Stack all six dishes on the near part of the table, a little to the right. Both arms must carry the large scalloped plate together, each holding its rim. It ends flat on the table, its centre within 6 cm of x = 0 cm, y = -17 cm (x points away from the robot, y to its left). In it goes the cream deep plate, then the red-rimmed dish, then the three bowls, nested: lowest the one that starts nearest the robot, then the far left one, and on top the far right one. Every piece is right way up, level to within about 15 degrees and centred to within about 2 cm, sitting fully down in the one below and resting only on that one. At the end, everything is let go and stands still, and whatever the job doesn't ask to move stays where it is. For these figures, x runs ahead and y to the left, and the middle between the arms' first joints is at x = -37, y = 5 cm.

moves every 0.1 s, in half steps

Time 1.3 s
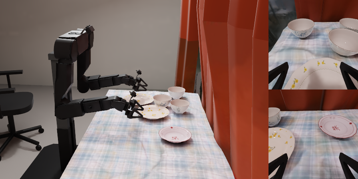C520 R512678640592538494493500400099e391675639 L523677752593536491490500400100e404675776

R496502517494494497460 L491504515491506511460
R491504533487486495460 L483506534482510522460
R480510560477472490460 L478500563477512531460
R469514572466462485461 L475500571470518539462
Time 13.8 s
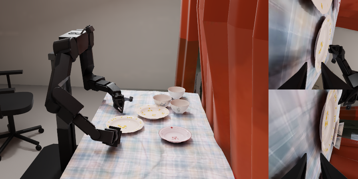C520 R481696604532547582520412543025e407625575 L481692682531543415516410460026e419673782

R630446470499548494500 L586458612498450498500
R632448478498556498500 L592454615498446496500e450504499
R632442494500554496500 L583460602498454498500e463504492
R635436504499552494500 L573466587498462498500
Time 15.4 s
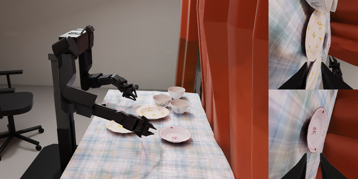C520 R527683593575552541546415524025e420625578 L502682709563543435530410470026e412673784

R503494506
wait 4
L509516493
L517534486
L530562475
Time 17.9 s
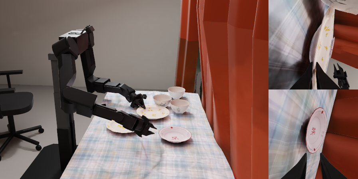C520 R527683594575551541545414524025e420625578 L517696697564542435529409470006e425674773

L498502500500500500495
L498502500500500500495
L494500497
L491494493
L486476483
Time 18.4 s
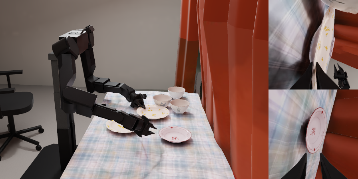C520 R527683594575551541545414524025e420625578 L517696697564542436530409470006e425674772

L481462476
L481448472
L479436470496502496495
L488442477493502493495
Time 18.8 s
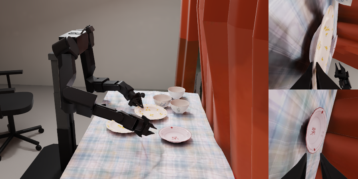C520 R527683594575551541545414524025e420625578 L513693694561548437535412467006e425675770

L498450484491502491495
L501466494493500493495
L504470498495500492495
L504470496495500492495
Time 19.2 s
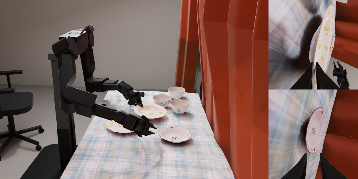C520 R527683594575551541545414524025e420625578 L513691692562546436533411468006e424675769

L502470498495500494495e493502491
L502476498495500494495
L500486496494500499495
L502496504
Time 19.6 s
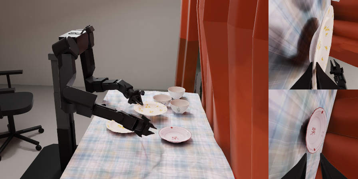C520 R527683594575551541545414524025e420625578 L513687691563543435530410469006e424675768

L503500506
hold
hold
hold
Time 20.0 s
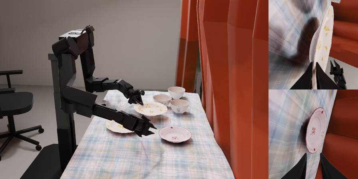C520 R527683594575551541545414524025e420625578 L513687691563543435530410469006e424675768

L487500487500504498495
L473498475500508498495
L444498447500524500495
L422496424498538500495
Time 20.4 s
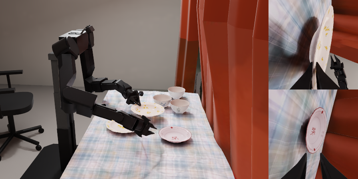C520 R527683594575551541545414524025e420625578 L507687685556542428527409468006e423675769

L404498409500552496495
L400506410500556496495
L412516423502542498495
L439520438504524498495
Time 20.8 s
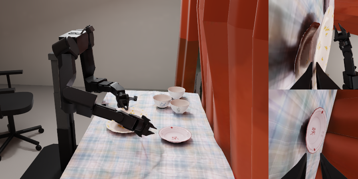C520 R527683594575551541545414524025e420625578 L486687668530540413515408463006e425675769

L459528454504512498495
L463528458
L471536469
L478542484
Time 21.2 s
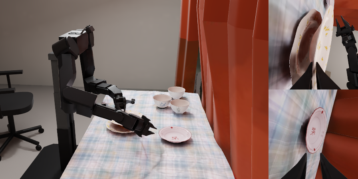C520 R527683594575551541545414524025e420625578 L482690662528538412511408463006e424675766

L487546495505500506495
L492538497
L493524495
L493514495
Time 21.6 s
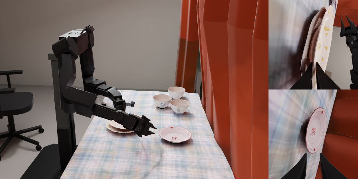C520 R527683594575551541545414524025e420625578 L482694662528540413512408462006e424675766

L493512495
L493512495
L493512495
L493512495
L494512497
L496510498
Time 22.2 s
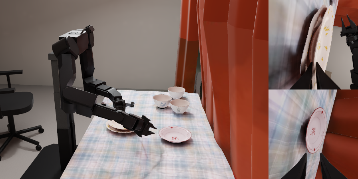C520 R527683594575551541545414524025e420625578 L481695661528540412513408462006e424675766

L496508500
L498508502
L498506502
L500506502
L500504502
L498504502
L500504502
L500504502
L498504502
L500504502
hold
L500504502
L500504502
L500504502
hold
R510516501 L500498500500500500514
R519532504 L500492498500500500510
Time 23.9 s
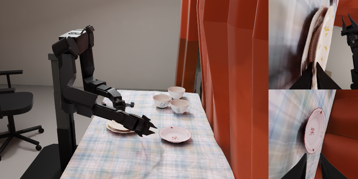C520 R529682594576550542544413524025e422626579 L481695661527540412513408462011e423675766

R533556511 L498488504500500498507
R537576512 L497488510
R537568512499502506500 L494484517
R535552508497502506500 L492478521
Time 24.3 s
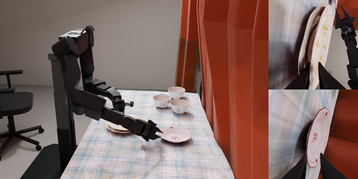C520 R537691599576549542543413524025e432632586 L480694662528540413513408462015e423675767

R526534503 L492476535
R521536506 L488472541
R513532509 L505466552500500496520
R510526503 L522462560504500496520
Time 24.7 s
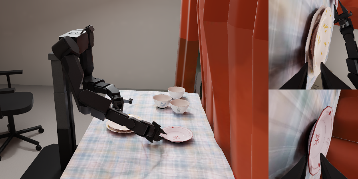C520 R542695601576550542544413524025e438634590 L478692669527541413512409461024e420675772

R504518496 L556456575511500489510
R497516494 L579448580514502482500
R496514496 L610440587521502472500
R496514496 L614440589527502469500
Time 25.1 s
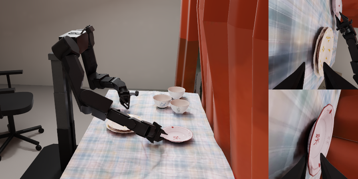C520 R543695600576550541544414524025e439634591 L492687687529552420504416446034e432669785

R496514498 L610448587531504471500
R496510498 L607452585533506468500
R498504500500500500475 L607458585535506468500e577442548
R498502500500500500475 L603470584537506472500e569442543
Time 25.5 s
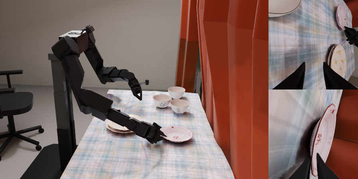C520 R543696600576551541544414525007e439634591 L512680705539564434486433427034e447659796

R498504500500500500489 L601478584534504476500
R498504500 L606478590536504474500
R498504500 L608482593536502476500
R498504500 L604484590532502479500
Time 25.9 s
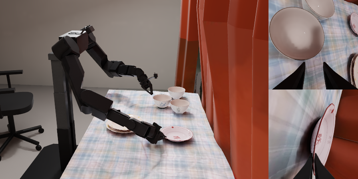C520 R543696600576551541544414525003e439634591 L532678722548571448474455414034e458647803

R498500500 L593486579524500483500
R498494500 L580490574521500490500
R498478502 L560490554513500493500
R498462500 L549488541509498493500e515482505
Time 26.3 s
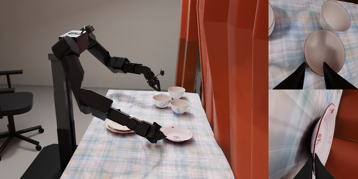C520 R543695600575552541546415524003e439633590 L545677734553573457470468410034e463640807

R500446502 L526490521506498495500
R502432498 L513488507
R506442499501498492498 L510480499
R508458501501498492498 L510480499
